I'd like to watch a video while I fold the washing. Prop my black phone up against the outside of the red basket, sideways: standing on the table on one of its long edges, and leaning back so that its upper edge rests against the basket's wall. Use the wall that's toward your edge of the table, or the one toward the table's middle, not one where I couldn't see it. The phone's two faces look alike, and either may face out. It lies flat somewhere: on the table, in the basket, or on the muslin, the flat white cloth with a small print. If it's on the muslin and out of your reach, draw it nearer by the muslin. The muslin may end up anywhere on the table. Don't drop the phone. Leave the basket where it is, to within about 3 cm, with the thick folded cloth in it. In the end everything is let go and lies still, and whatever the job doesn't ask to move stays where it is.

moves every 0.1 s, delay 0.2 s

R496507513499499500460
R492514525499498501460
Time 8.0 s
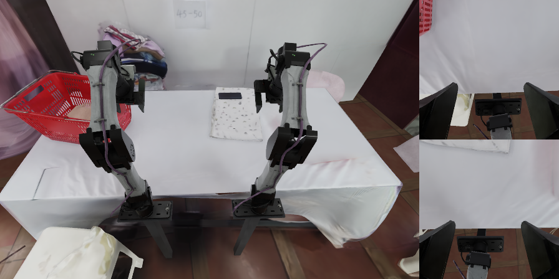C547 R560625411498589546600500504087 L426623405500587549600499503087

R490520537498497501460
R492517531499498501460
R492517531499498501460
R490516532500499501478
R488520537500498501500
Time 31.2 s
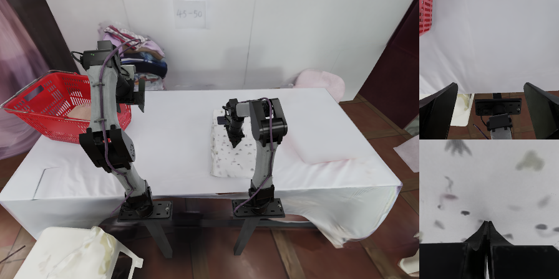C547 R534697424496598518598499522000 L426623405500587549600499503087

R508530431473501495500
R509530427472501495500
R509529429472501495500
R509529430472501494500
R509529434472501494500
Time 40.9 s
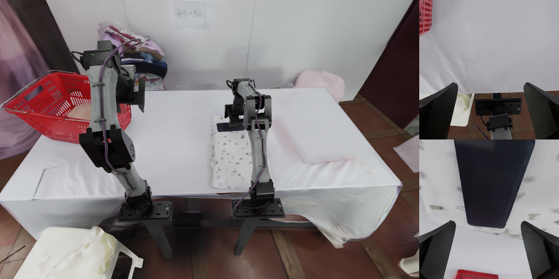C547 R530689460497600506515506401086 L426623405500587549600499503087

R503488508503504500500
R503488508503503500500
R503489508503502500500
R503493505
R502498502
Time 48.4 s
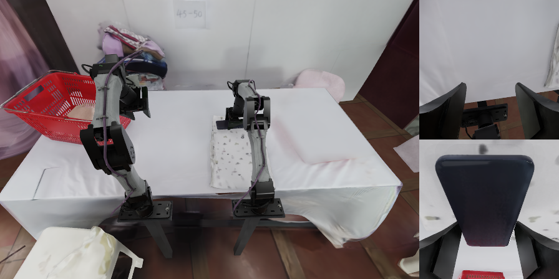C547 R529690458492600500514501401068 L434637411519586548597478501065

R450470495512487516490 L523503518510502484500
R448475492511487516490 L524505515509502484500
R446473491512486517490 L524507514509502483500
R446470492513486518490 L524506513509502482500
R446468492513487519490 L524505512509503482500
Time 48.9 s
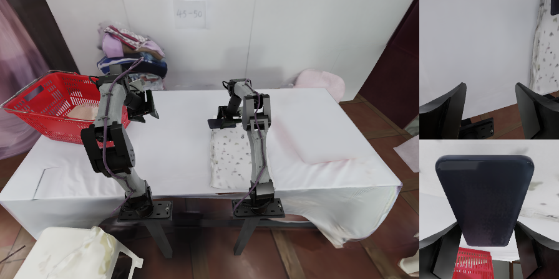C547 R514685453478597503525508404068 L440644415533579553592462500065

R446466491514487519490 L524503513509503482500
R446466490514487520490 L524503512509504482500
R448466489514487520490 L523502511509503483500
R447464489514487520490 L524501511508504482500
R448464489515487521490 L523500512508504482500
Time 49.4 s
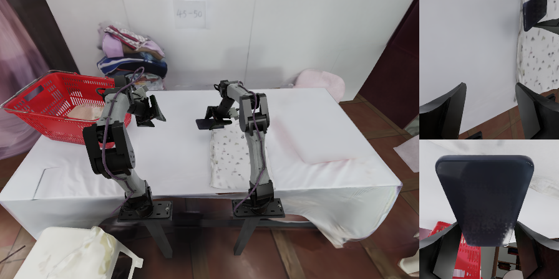C547 R498680447463593504535518408068 L447652418547569555584445497065

R450464489515488520490 L522498511508504483500
R462467493513490517490 L517497509506504486500
R466468495512491516490 L516497508505504488500
R469470496511492515490 L515497508504504489500
R471471494511493514490 L515502506503504489500
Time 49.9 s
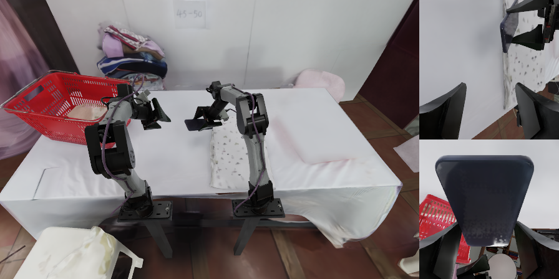C547 R485676442450586506541530414068 L452653422557558558575434493065

R471471492510492514490 L514504504501504490500
R472470493510493513490 L513503503501504490500
R475470495510494513490 L512501503501504491500
R478471495510494512490 L512501502501504492500
R479472495509495512490 L512502502501504493500
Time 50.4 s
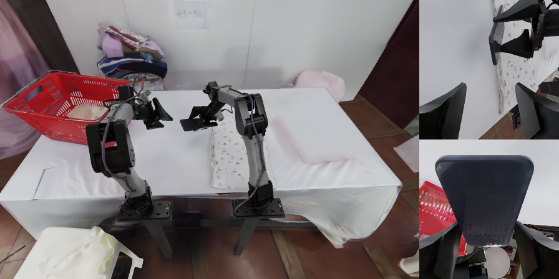C547 R480674440445583506543535417068 L454655424561553559570429490065

R478472495509495512490 L511503501500504493500
R479472495508495512490 L511503501500503493500
R481472496508495511490 L509502500500503494500
R484473498508496511490 L509501499500503494500
R486474499507497510490 L508500499500503495500
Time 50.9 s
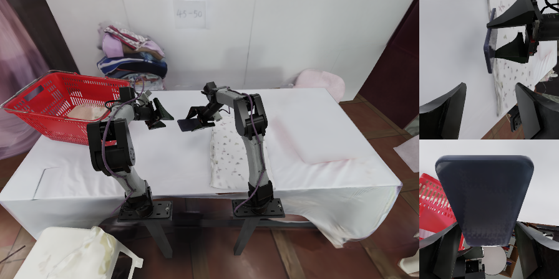C547 R477674439442581506544538419068 L455655425563550559567427490065

R486474499507497510490 L508501498500503495500
R487474498507497509490 L506502498499503496500
R488476499507497508490 L504501498499502498500
R491483501505498506490
R495493502503499504490
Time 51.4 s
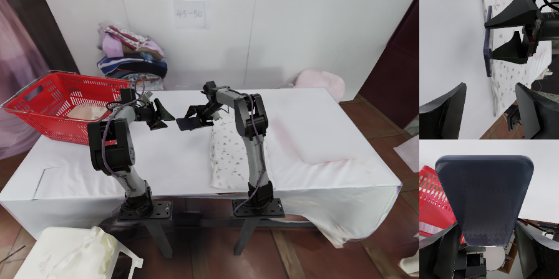C547 R475669438438578508544543421068 L457656424567548557564424488065

R498501503
R500504502
R501503502
R501503501
R501504501
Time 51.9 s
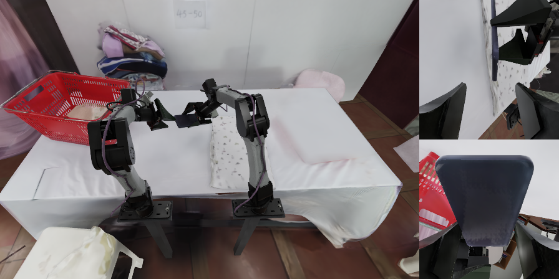C547 R473666438434575509543547423068 L457655424567547557564424488065

R501503501
R501503501
R501503501
R501503501
R501503501
R501503501
R500503500
R500503500
R500503500
R501503501
R501503501
R501503500
R500503500 L506501505
R500503500 L511503508
R500503500 L510503509
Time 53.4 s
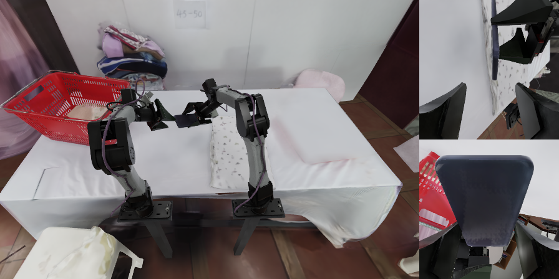C547 R473666438434575509543547423068 L458656424567548556564424488065

R501503500 L507505512501497501500
R501503500 L505507514501496501500
R500502500 L505509514501496501500
R500502500 L503510512501497501500
R500502500 L501511511500497501500
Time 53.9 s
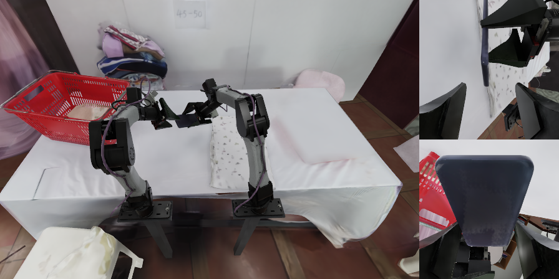C547 R473666438434575509543547423068 L463655426568548556564424487065

R501502500 L502513511500497501500
R501502500 L503513511499497501500
L504514511
L501513510
L499511508
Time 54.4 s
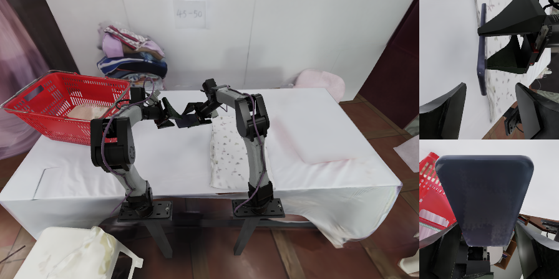C547 R473666438434575509543547423068 L465656428567548556564424488065

L498509507
L498509506
L498509505
L498509505
L498509504
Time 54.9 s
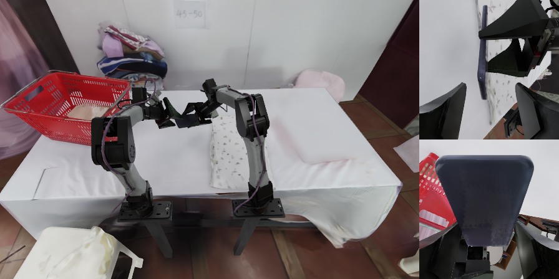C547 R473667438435575509543547423068 L466657429567548557565425488065

L499507502
L499504500
hold
hold
hold
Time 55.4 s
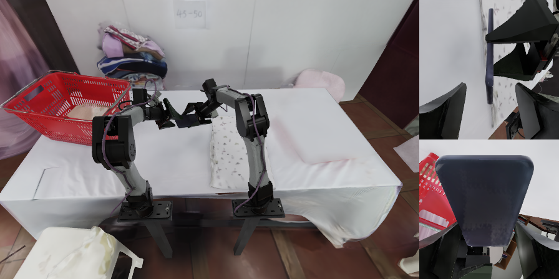C547 R473667438435575509543547423068 L465659430566549558565425489065

L500500499500500500460
L500500499500500500460
L500500499500500500460
L500499500501500500474
L500499500501500500482
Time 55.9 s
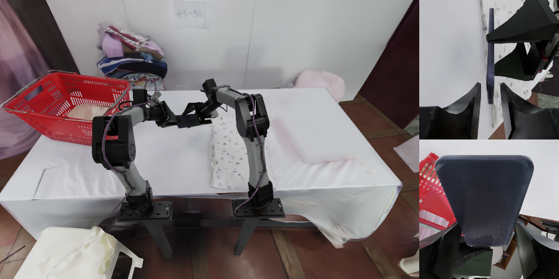C547 R473667438435575509543547423068 L465659430566549558565425490019

L499499500501500500493
L499499500501500500493
L499499500501500500493
hold
hold
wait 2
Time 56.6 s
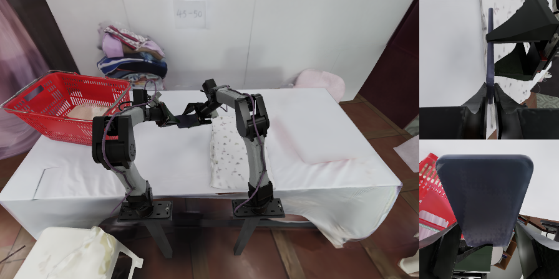C547 R473667438435575509543547423068 L465660430566548558564424490008

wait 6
R502496500500500500520
R504494499500500500520
R511485496500500500518
R518477492 L500495501
R525470488501501500500 L493496499504501500493
R527463484504500500500 L486499496507501500493
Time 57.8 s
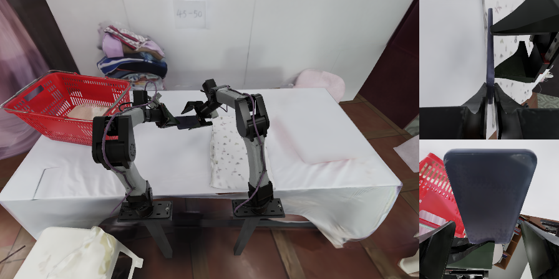C547 R474667438435575509543546422086 L465661429565549558565425491008

R521467482504500500500 L475505491511500500493
R514477483503499500500 L467507488515500500493
R509488486 L470503490517501500493
R508495489 L471500491520501501493
R507494492 L472500490522501502493
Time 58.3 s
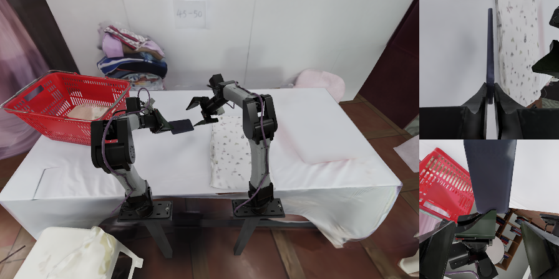C547 R480659435435575512541548423086 L454667425561548563567427490008

R506492493 L469502487522500503493
R506491494 L479497493518502502493
R506491494 L480497493518502503493
R506492494 L478498490519501504493
R505492494 L470505484519498504493
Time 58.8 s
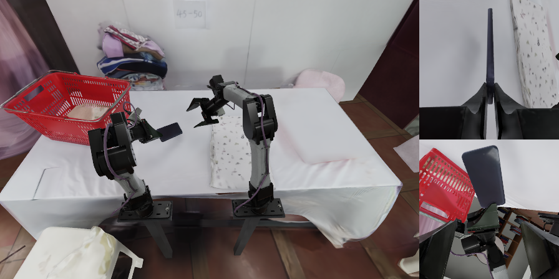C547 R481659434435575511542547422086 L443672420556538573571432482008

R503494496 L479501489516499503493
R501497498 L479498491517500505493
L476497490518499506493
L468503484518497506493
L464505483517496506493
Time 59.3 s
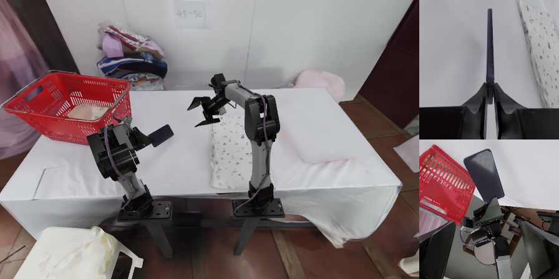C547 R482657433435575511542548423086 L432677414548529583576438478008

L464504485517497507493
L465504486517498507493
L464503489516498508493
L464503492515499509493
L463501494514499510493
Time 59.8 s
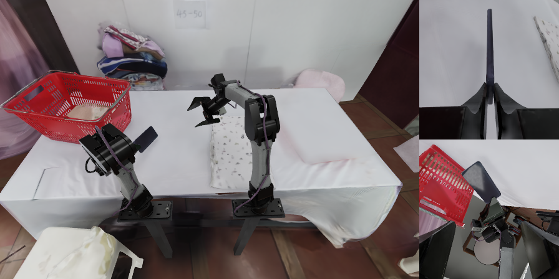C547 R482657433435575511542548423086 L414681408533518593583448481008

L462502500512500511493
L458501506511499511493
L458499510510500512493
L469498508507500509493
L475498509505500506493
